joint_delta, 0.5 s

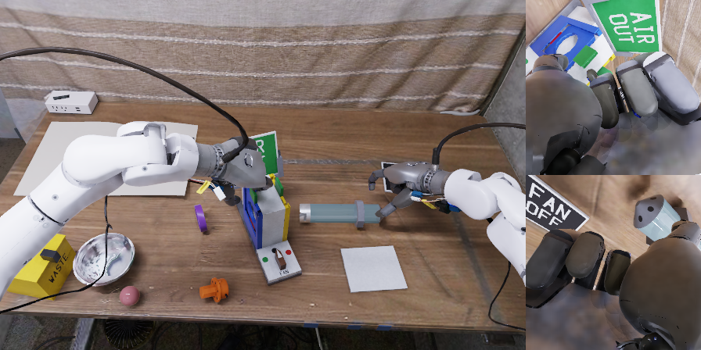R joints -41 -45 -9 -81 -36 22 35, 601 -306 78, 0 36 -93, -100 5 2, 70, tips -21 -126 239, -21 -204 239, 4 -138 136, 28 -137 128, 36 -151 114. L joints 17 42 41 -115 53 -36 -46, 518 20 212, 38 16 -91, 56 -83 8, 30, tips -55 149 221, -53 187 222, -24 140 124, -1 144 121, 16 150 113. Camera 27 -1 824, 66 -2 -75, -1 -100 1

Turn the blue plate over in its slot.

R500500500500500500500503t500500500i500500500 L411444570608577377569499l500500500
